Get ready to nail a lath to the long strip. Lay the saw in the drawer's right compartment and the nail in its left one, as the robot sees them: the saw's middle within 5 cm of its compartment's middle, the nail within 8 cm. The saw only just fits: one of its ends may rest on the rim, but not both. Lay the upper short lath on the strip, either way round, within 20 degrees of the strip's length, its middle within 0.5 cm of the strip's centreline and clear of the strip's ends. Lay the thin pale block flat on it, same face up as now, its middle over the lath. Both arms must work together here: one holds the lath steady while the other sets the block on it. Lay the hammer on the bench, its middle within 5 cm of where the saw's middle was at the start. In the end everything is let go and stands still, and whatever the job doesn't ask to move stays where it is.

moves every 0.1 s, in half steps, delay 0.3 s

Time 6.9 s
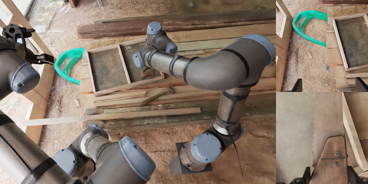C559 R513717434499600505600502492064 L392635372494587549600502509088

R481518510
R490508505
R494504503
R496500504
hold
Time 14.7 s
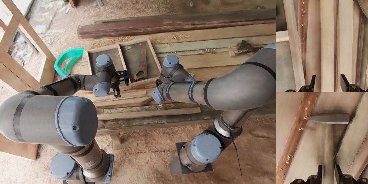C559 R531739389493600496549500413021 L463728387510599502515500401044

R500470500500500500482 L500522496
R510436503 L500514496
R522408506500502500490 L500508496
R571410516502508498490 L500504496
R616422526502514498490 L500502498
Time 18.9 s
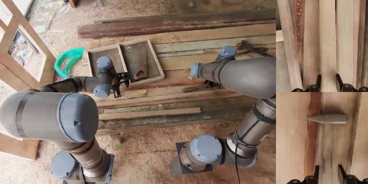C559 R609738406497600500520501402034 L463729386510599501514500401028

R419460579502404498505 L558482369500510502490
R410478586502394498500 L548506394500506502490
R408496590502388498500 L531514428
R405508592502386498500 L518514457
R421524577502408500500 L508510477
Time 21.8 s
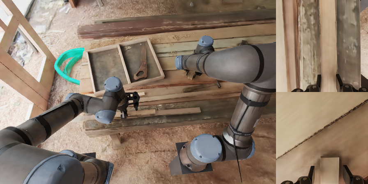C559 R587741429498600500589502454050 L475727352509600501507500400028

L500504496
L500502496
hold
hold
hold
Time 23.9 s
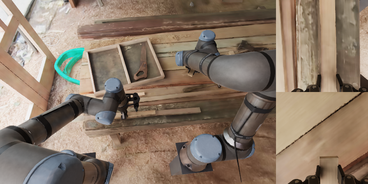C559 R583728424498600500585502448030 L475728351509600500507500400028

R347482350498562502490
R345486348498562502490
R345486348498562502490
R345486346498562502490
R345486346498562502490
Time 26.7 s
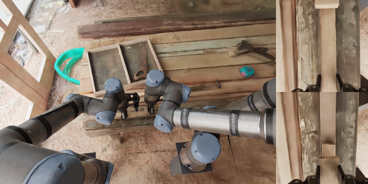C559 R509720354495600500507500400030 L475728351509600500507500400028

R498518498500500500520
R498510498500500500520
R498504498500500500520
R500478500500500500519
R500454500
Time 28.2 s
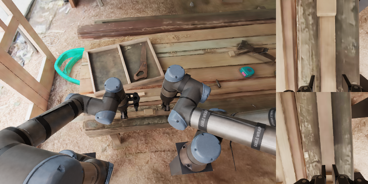C559 R533715356496600500498500400014 L475726351509600500507500400048

R720516512498546500500 L390380492
R722514512498546500500 L367386488
R722516512498546500500 L357400487
R722514512498546500500 L355410487
R722514514498546498500 L375426487
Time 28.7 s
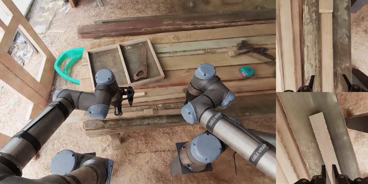C559 R566717359496600500475499403014 L467711351509600500507500400048

R722514514498546498500 L395440489
R722514514498548498500 L428458492
R724514514498548498500 L454474494
R724516514498548500500 L476486498
R724516514498546500500 L488494499
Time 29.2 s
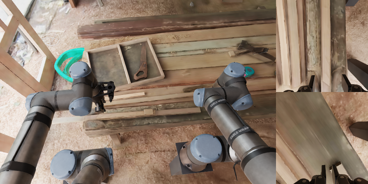C559 R598720361497600500452498412014 L447698350509600500507500400048

R720516514498544500500 L494496499
R716516513498540500500
R686514511500530500500
R660512508500520500500
R610508506500512500500
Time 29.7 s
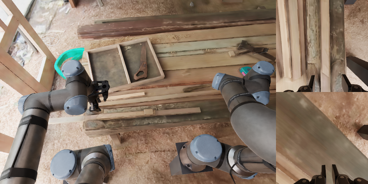C559 R631722364497600499432497426014 L443695349509600500507500400048

R570504504
R540502502
R520500502
R510498501
R504498500
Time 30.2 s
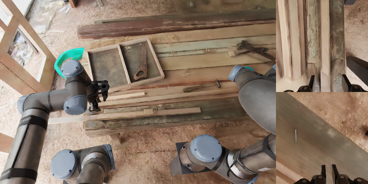C559 R652724365497600499425497434014 L443695349509600500507500400048

hold
hold
hold
hold
R520506500
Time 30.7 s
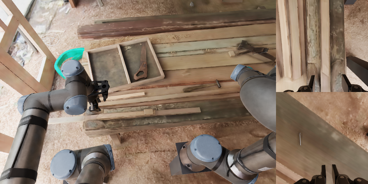C559 R654723365497600499425497434014 L443695349509600501507500400048

R542510500
R584522500
R621532499
R621550499
R608564500
R576564499
R548560498
R526544498
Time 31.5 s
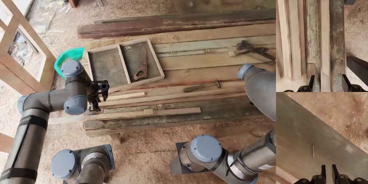C559 R666727365497600499425497434014 L443695349509600501507500400048

R514528499
R508516501
R504510500
R504506500
R502504500
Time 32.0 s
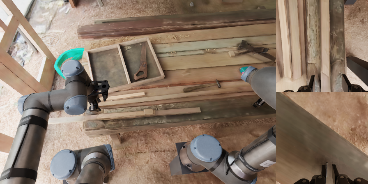C559 R673735365497600499425497434014 L443695349509600501507500400048

hold
hold
hold
hold
hold
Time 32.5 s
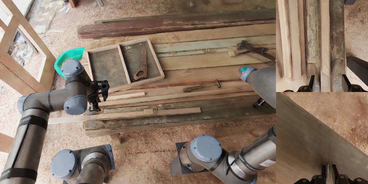C559 R674736365497600499425497434014 L443695349509600500507500400048

R500502500500502498500
R500506500
R500508500
R498512500
R496510500
R496508500
R496506500
R498504500
hold
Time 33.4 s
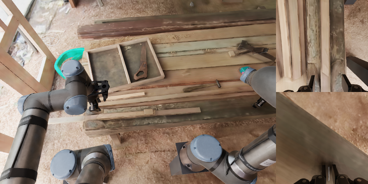C559 R674737365498600499424498435014 L443695349509600500507500400048

hold
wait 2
R498500500500502502486
R498500500500502502486
R498500500500502502486
hold
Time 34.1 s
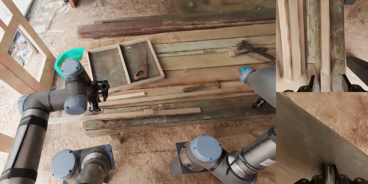C559 R674737365498600499424498435014 L443695349509600500507500400048

hold
hold
hold
R500482500
R500462500
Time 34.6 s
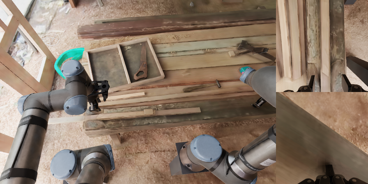C559 R674737365497600499424497436002 L443695349509600500507500400048

R498420502500498500498
R496378504500496498498
R461358515502484498498
R425350525502474498498
R380380539502460498498
R345412550502452498498
R318446556502444498498
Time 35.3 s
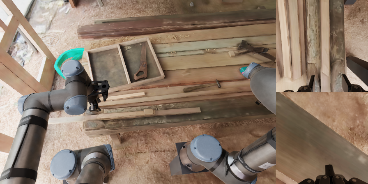C559 R672725366497600499425497434002 L443695349509600500507500400048

R304470559502442498498
R298484560502440498498
R294492562502440498498
R294496562504438498498
R293496564504438498498
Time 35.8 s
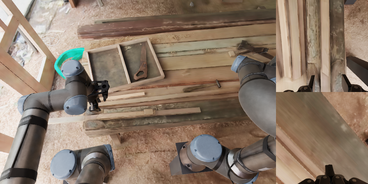C559 R649713373498600499443498418002 L443695349509600500507500400048

R293498564504438498498
R293498564504438498498
R291498564504438498498
R291498564504440498498
R291496564502440498498
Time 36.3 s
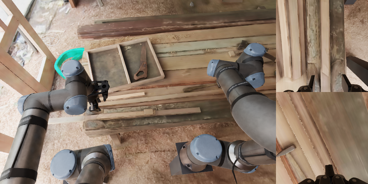C559 R618712383499600500472500404002 L443695349509600500507500400048

R291496564502440498498
R291496564502440498498
R291496566504440498498
R291496566504438498498
R289498565504438498498
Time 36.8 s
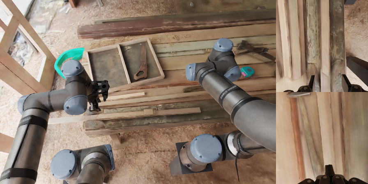C559 R587712393500600501504501400002 L443695349509600500507500400048

R289498565504438498498
R289498565504438498498
R289498565504438498498
R289496565502438498498
R289496567502438498498
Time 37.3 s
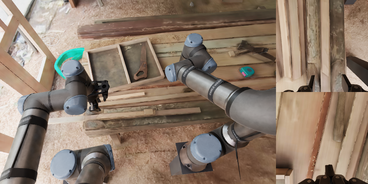C559 R556712403500600503535503406003 L443695349509600500507500400048

R289498567502440498498
R289498565502440498498
R289498565504440498498
R289498565504438498498
R289498565504438498498
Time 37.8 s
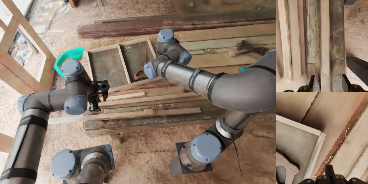C559 R525712413500600504562503422003 L443695349509600500507500400048

R291498566502438498498
R291498566502438498498
R291498566502438498498
R291498566502438498498
R291502566502440498498
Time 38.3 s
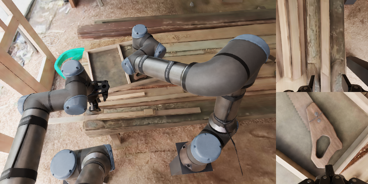C559 R493712423499600506584504446003 L443695349509600500507500400048

R291506566502442498498
R304534561502450498498
R316562558502460498498
R362592542502472498498
R405614530502482498498
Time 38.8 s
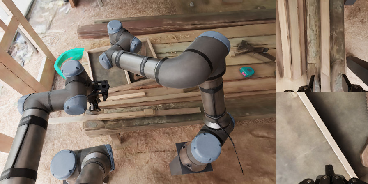C559 R462713433498600506597503474003 L443695349509600500507500400048

R446606517502490500498
R471590509
R486562505
R494538501
R498520502
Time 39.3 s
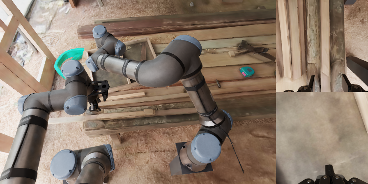C559 R443726439498600507599503488003 L443695349509600500507500400048

R500510502
R500504500
hold
hold
hold
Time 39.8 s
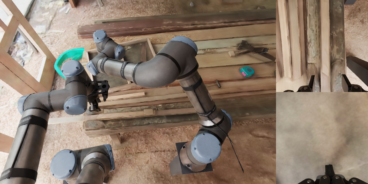C559 R442732439498600507599503489003 L443695349509600500507500400048

hold
R500498500500500500520
R500498500500500500520
R500498500500500500520
R500498500500500500520
R500480500500500500510
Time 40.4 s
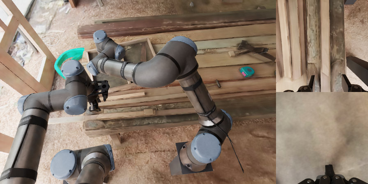C559 R442732439498600507599503489003 L443695349509600500507500400048

R500462502
R500426502
R500394502
R500370502
R500354502
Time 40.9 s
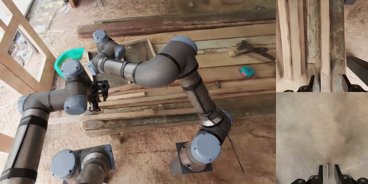C559 R442731439498600507599503489022 L443695349509600500507500400048

R500366502
R500380502
R500414500
R500444500
R500468500
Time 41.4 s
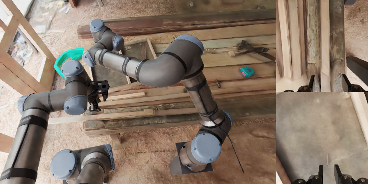C559 R442713439498600507599503489022 L443695349509600500507500400048

R500482502
R500490502
R500494502
hold
hold
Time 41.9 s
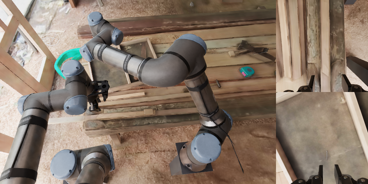C559 R442705439498600507599503489022 L443695349509600500507500400048

hold
hold
hold
hold
hold
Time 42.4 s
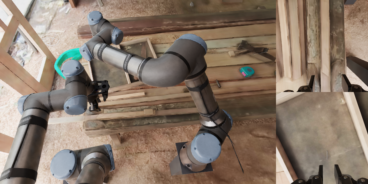C559 R442704439498600507599503489022 L443695349509600500507500400048

hold
hold
hold
hold
hold
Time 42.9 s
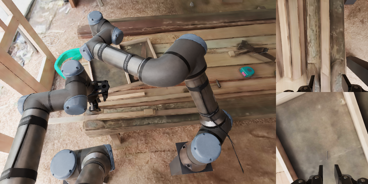C559 R442704440497600507599503489022 L443695349509600500507500400048

hold
hold
hold
hold
hold
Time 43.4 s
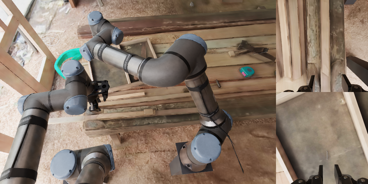C559 R442704439498600507599503489022 L443695349509600500507500400048

done
